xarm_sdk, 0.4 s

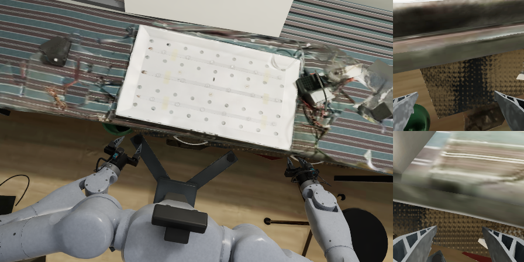R 317 -475 -38, 72 16 -67, 22 -98 1, 44. L 249 236 -31, 80 -19 -57, -23 -97 0, 78. Camera 147 26 1015, 19 -5 -98, 18 -98 8
right.set_servo_cartesian([317.1, -475.0, -38.3, 179.3, -47.6, 13.3])
right.set_gripper_position(478)
left.set_servo_cartesian([249.2, 235.8, -31.0, 179.7, -55.2, -12.9])
left.set_gripper_position(841)

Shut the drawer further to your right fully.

right.set_servo_cartesian([275.5, -485.9, -10.7, 179.8, -47.8, 11.4])
right.set_gripper_position(850)
left.set_servo_cartesian([249.5, 235.8, -30.9, 179.7, -55.3, -12.9])
left.set_gripper_position(850)
